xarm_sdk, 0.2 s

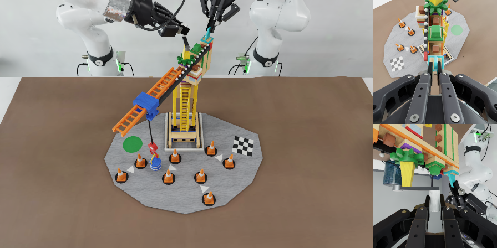R 406 -22 451, -19 84 -51, -97 -24 -2, 17. L 330 67 402, 49 -30 -82, -54 -84 -1, 10. Camera 1055 -45 890, -59 4 -81, 3 100 3
right.set_servo_cartesian([406.4, -21.6, 450.8, -177.9, 59.1, -74.6])
right.set_gripper_position(169)
left.set_servo_cartesian([329.9, 66.7, 401.8, -179.5, -35.0, -32.8])
left.set_gripper_position(97)

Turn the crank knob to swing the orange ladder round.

right.set_servo_cartesian([413.1, -43.3, 451.3, -180.7, 60.1, -76.9])
right.set_gripper_position(72)
left.set_servo_cartesian([329.9, 66.7, 401.7, -179.5, -34.9, -32.9])
left.set_gripper_position(94)
